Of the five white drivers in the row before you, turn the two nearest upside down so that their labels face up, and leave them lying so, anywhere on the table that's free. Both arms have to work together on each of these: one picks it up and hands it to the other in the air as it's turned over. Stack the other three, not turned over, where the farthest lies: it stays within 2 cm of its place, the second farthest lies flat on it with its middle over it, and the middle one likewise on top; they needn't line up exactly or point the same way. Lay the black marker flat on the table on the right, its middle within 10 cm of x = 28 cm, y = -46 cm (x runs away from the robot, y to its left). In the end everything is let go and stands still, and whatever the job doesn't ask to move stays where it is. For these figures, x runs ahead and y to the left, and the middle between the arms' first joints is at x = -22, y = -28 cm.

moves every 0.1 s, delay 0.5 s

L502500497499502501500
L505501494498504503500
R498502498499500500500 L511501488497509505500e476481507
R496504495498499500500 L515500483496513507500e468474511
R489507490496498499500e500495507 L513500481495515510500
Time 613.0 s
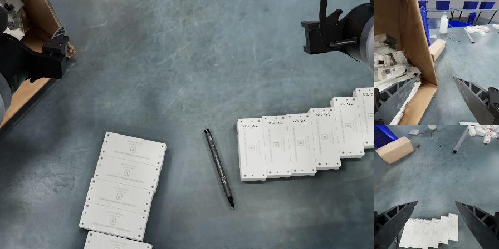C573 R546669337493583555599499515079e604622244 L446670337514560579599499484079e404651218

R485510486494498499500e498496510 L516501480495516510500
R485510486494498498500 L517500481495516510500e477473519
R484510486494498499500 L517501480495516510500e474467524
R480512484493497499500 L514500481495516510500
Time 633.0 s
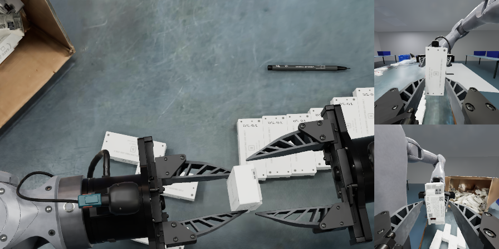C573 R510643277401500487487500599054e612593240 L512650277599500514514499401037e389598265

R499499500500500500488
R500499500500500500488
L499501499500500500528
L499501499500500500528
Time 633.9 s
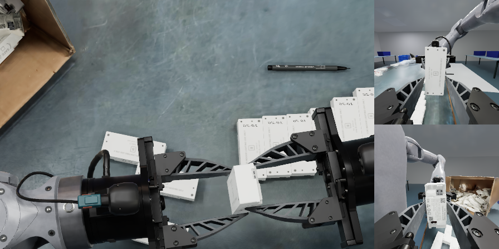C573 R509643277401500487487501599037e612593241 L512650277599500514514500401060e388599264

R508518528500503485490 L491518499501503515500
R505512521501502490490 L494511501501501510500
R498514519501502490490e497499510 L495512500501501509500e496497495
R494522523499503486490 L493522498501503512500e498498497
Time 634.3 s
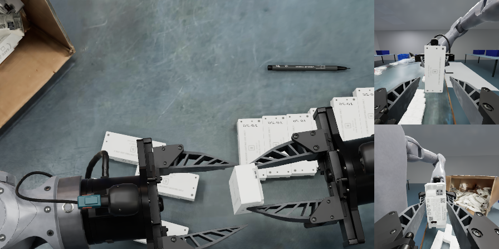C573 R511644278401504487487502599037e612592241 L511652276599505513513500401063e387597263

R493519522499502488490 L494519499502503511500
R491520520500501488490 L494521500502502512500
R489523523500501485490 L493525498501503514500
R489520520500501487490 L495521498501503512500
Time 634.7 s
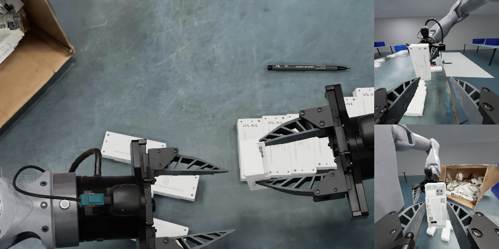C573 R513650287403521491492504600037e612591243 L508660276597523510510503400063e386594261

R487520519500501488490 L495521498501503512500
R486524521499502486490 L493525499501503514500
R487521518499501488490 L494521499501503512500e506500508
R486521517500501488490 L493521500502503512500e507502508
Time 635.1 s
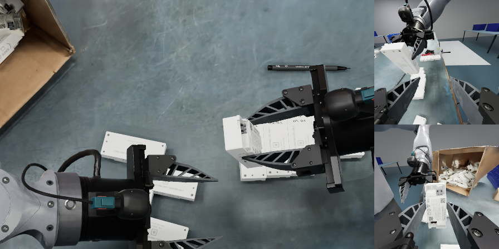C573 R510659295407537494496507600037e609590249 L505668275592538507506505400063e386593262

R486526519499502485490e480501528 L492525498501503513500
R485522515499501487490e480502525 L494522498501502512500
R485522515499501488490 L493521499501502512500
R485527516499501486490 L491522498501503513500
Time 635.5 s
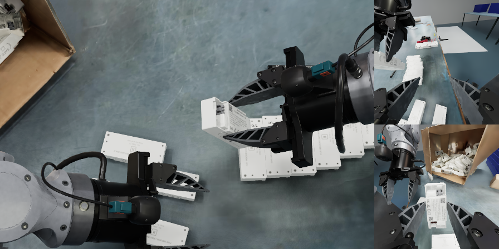C573 R505668304417556497501508600037e602587261 L502679274582557504500507400063e390591266

R485523515500501488490 L492519499501503512500
R485524513500501488490 L494516499501503512500
R486529514499502486490 L493516500501503514500
R486525511499501488490 L495512500501503512500
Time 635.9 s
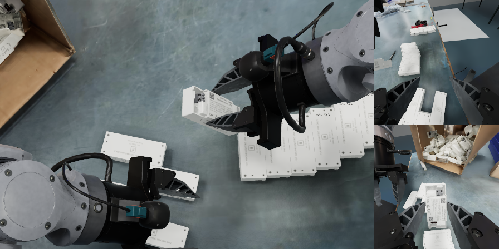C573 R501678311430571499507509599037e594587271 L498689273570571502495508400063e394591271

R487524509499501487490 L496510500501504513494
R490524509499502485490 L495510500501504514494e520503514
R489517505500501489490 L499506501502503510500e515504510
R491514503500501488490 L499506499501503512500
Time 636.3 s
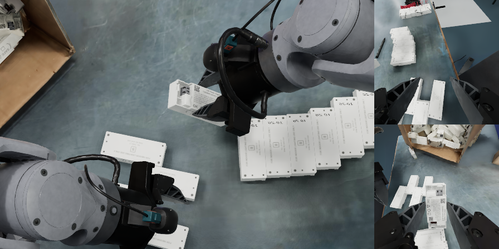C573 R497689318445583501513508599037e583588281 L494697273554584500490507401063e400591277

R495515503499502485490 L497506499501503515500
R492510502499501489490 L501503500501503510500
R494509501499501488490 L500504500501504511500
R497509502500502485490 L497504500501504515500
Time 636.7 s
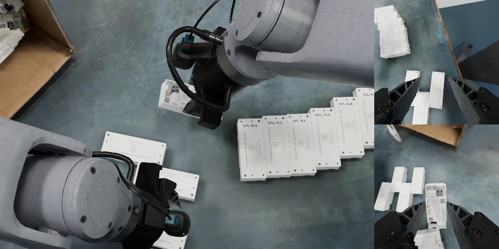C573 R494698321461592501517506598037e571590288 L491701273539592499485506401058e408591282

R494506501500501489490 L502502500501503511500
R494505500500500492490 L502503500501502508500e532490509
R497505501500501491490 L499504500501502509500e536486509
R496505500499501492490 L498502504502503508500
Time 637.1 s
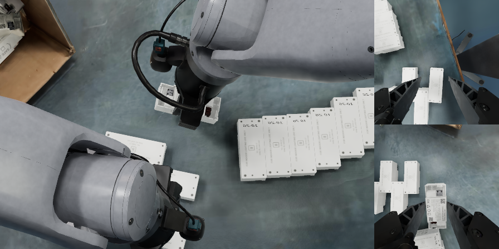C573 R494703322480598500523504597037e560591291 L489703273519598499480502402058e417591287

R496505500500500496490e477494502 L499502503502502504500
R498506499500500498490e480492501 L498503502e518487502
R501504502501499497490 L498503500e520483501
R499502502 L497501505
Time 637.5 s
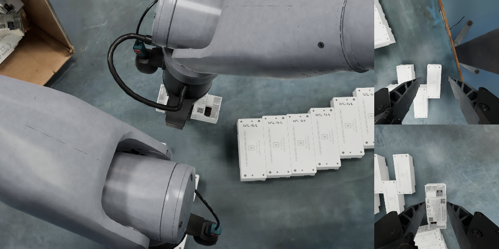C573 R494705323494600500525501597037e552592293 L489704272506600498478499403058e427590291

L499500503
hold
hold
hold
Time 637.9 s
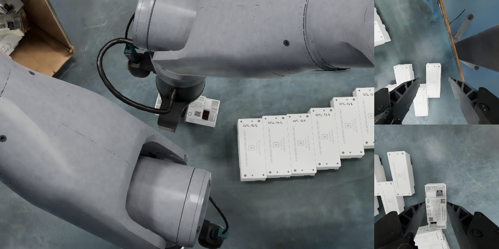C573 R493707322500600500526500596037e545591293 L488705272501600499476499403058e435586292

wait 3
R500503501 L501504501
R500506501 L501508501500501501500
R500510500 L501514500e516503501
R499513499e490503500 L501517499e517505501
R499513499e488502500 L499517500
R500511500 L499515499
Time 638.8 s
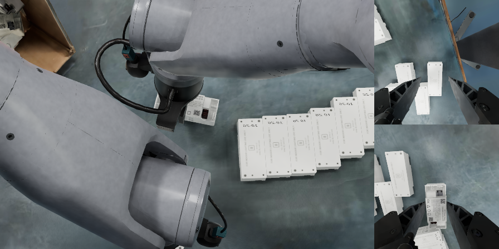C573 R493707323500600500526500597037e543592293 L488706273500600500475500403058e438585292

R500507500 L500511498
R500506499 L500508499
R499503500500500500517 L500504499500500500467
R500502500500499500517e496498500 L500502499500500500467e505498500
